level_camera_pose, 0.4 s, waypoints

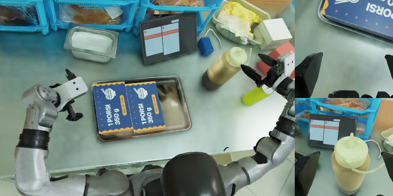R 476 612 405, -53 35 77, 83 1 56, 81. L -58 749 269, 47 85 24, 48 -1 -88, 81. Camera 849, 20 91 37, 98 -22 0
R619653351447535577583501556081 L485687317547585524548499412081

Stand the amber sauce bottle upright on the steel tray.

R614662360447535578583501556081 L485687317547585524547499412081
